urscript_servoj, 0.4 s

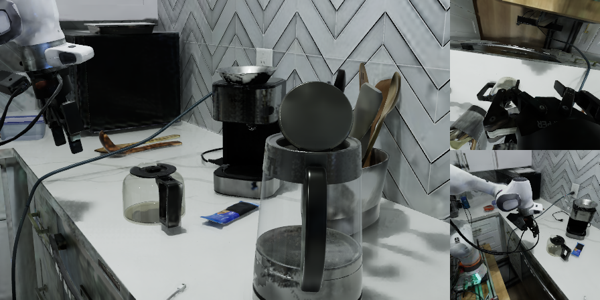R joints -2 -38 -13 -155 -7 129 -19, 378 -96 137, 17 -1 -99, -15 99 -3, 88. Camera 175 -1151 404, 45 86 -25, 88 -47 0
servoj([-0.0393, -0.6558, -0.2265, -2.6974, -0.1166, 2.2512, -0.3342])
rq_move(0)

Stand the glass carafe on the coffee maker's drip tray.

servoj([0.2517, -0.7644, -0.8372, -2.6374, 0.0837, 2.3880, -1.1371])
